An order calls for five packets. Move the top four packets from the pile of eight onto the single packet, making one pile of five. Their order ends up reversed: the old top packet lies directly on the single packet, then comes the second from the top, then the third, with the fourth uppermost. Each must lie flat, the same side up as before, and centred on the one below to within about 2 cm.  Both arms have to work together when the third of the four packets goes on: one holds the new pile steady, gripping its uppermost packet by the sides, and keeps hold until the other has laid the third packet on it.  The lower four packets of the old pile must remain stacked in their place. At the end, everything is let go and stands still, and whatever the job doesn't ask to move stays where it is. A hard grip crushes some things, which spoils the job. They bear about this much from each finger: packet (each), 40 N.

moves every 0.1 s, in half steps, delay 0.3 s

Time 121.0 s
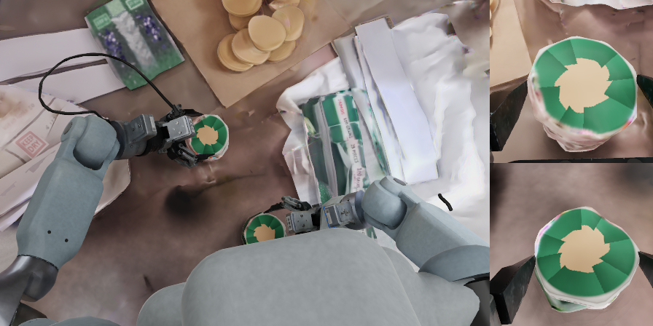C580 R509846269425564484480500598088e613743227 L479832323568571520528500404090e407745227

L503480494
L503482494
L501482494
L501482496
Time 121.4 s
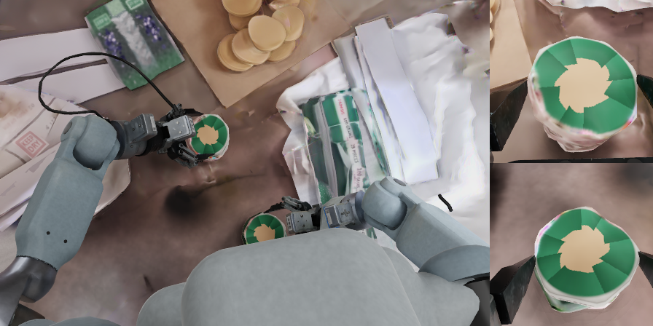C580 R509846269425564485480500598088e613743227 L479831323568571520528500404090e407745226

L501484496
L501488496
L501494496
hold
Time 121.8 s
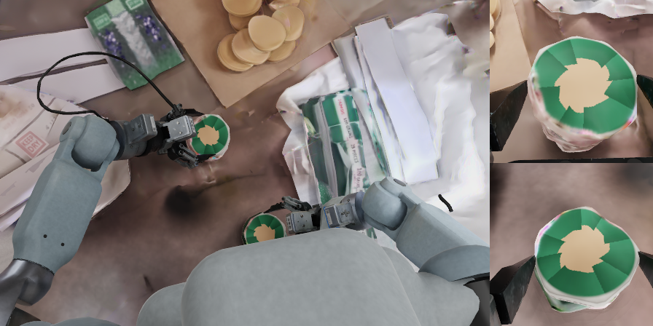C580 R509846269425564485480500598088e614743227 L480828322568571520528500404090e406744225

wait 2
L509498471
L522498445
L524500448
L526500448
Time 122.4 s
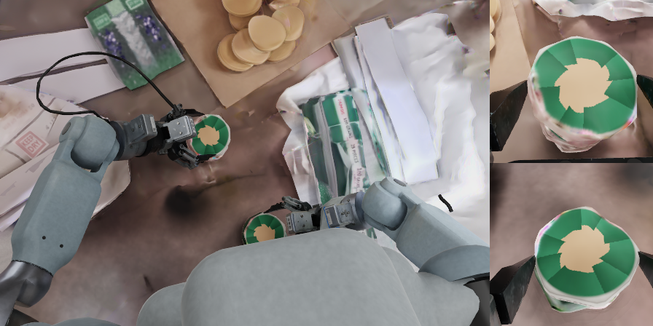C580 R509846269425564485481500598088e614743227 L480827321568571520528500404090e405744224

L525500442
L532502427
L523500451
L523502451
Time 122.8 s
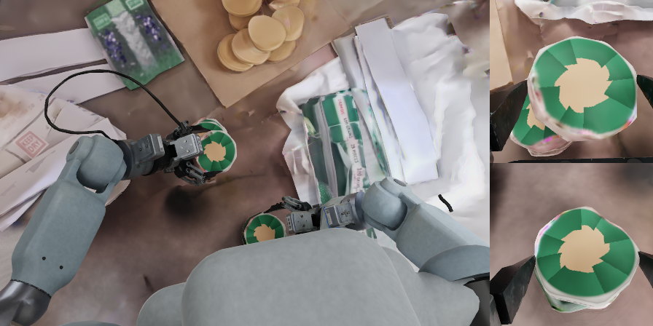C580 R509846269425564485481500598088e614743227 L484827311568571521529500404090e404743216

L527504444
L534506427
L526502450
L525506452
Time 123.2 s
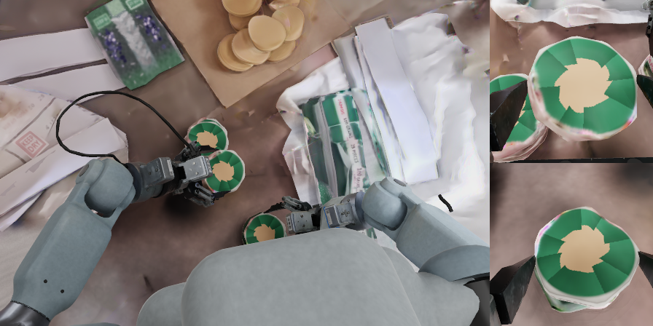C580 R509846269425564485481500598088e614743227 L489827301568571521529501404090e403741209

L528510446
L536512425
L526508450
L527512454
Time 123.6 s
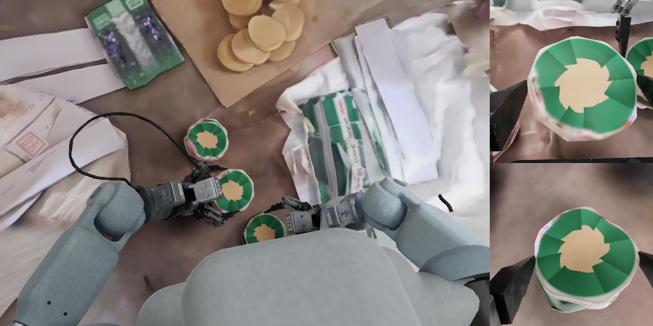C580 R509846269425564485481500598088e614743227 L494828291568571521529501404090e403740202

L531520453
L542522441
L533514455
L526514472
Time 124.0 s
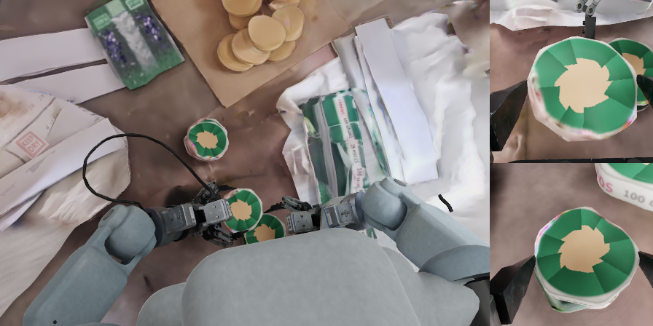C580 R509846269425564485481500598088e614743227 L498831281567571521529501404090e403739197

L524518480
L522520482
L517518485
L514514488
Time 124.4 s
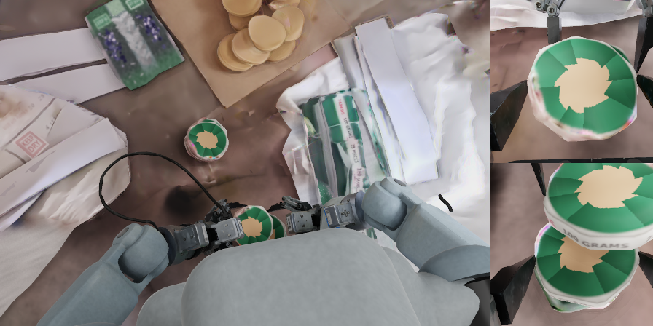C580 R509846269425564485481500598088e614743227 L504835273568571520528500404090e406739193

L510508492
L509508494
L511510498
L513512496
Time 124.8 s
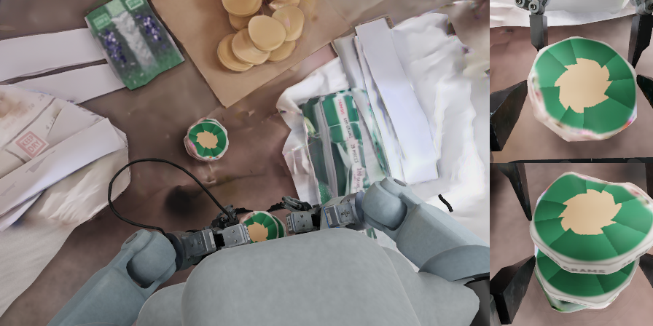C580 R509846269425564485481500598088e614743227 L507838271568571520528500404090e408741192

L511514498
L506508501
L504502501
L504500503
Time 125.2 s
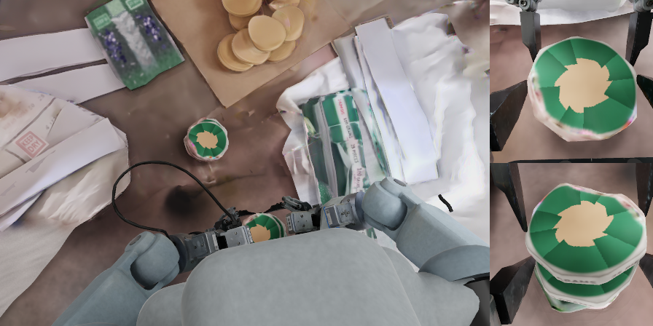C580 R509846269425564485481500598088e614743227 L508840270568571520528500404090e409741192

L504500501
hold
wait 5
L500500500500500500514
L500500500500500500512
